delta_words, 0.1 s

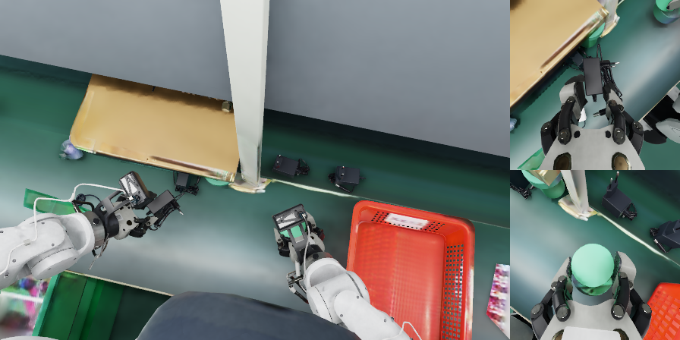R 85 934 113, -29 69 66, 92 0 40, 71. L -230 879 145, 60 70 40, 56 0 -83, 31. Camera 1004, 0 97 26, 100 0 0

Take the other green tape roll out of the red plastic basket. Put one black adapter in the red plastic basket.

R left 1 down 26 near 2 tipaway 0 close 20 L right 1 up 2 away 2 tipaway 0 close 21
